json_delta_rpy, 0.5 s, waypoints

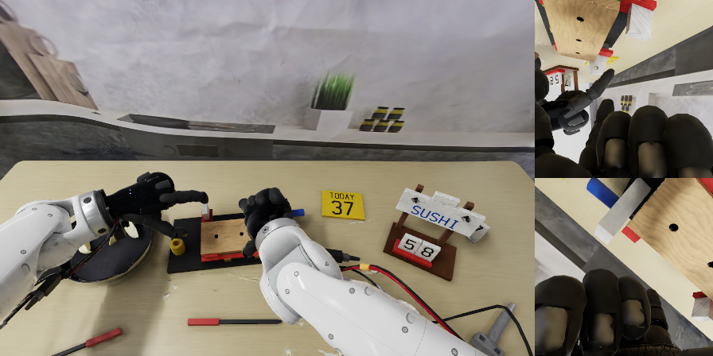R 527 -2 89, 21 2 -98, -97 -10 -22, 87, tips -86 -107 182, -70 -226 187, -26 -129 97, -21 -133 86, 2 -125 79. L 519 149 140, -5 -66 -75, 79 -49 37, 58, tips -53 113 202, -30 182 201, -20 121 110, -9 124 99, -1 121 84. Camera 163 -12 615, 70 1 -72, 0 -100 -1

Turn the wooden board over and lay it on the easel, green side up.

{"right": {"position": {"x": -0.5, "y": 1.3, "z": 0.0}, "rotation": {"roll": 0.0, "pitch": 0.0, "yaw": 0.2}, "grip": 0.94, "thumb": {"thumb_x": 0.3, "thumb_y": -0.2, "thumb_z": 0.1}, "index": {"index_x": 0.4, "index_y": 0.3, "index_z": 0.2}}, "left": {"position": {"x": -17.3, "y": 3.7, "z": 7.4}, "rotation": {"roll": -14.6, "pitch": 13.7, "yaw": 4.9}, "grip": 0.70, "thumb": {"thumb_x": -4.4, "thumb_y": -4.0, "thumb_z": -0.5}, "index": {"index_x": -4.0, "index_y": 4.6, "index_z": 0.7}}}
